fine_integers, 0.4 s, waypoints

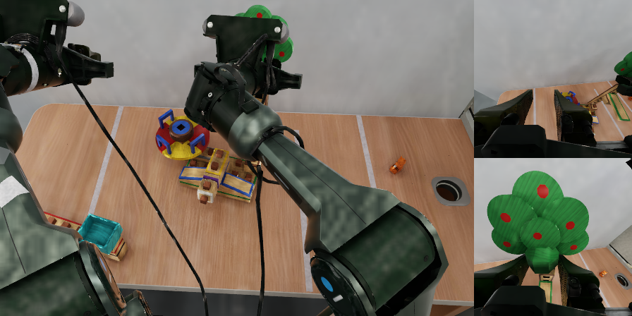R 390 -35 275, 83 -21 -52, -19 -98 9, 46. L 341 238 323, 82 -12 -56, -12 -99 3, 38. Camera -112 -31 712, 58 3 -81, 6 -100 0
39037,-3533,27525,25911,-1820,14335,4578,34113,23849,32343,27020,-1481,14213,3770

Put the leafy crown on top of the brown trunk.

38700,-4426,28191,24763,-2752,16745,8,34112,23850,32331,27021,-1480,14209,3818
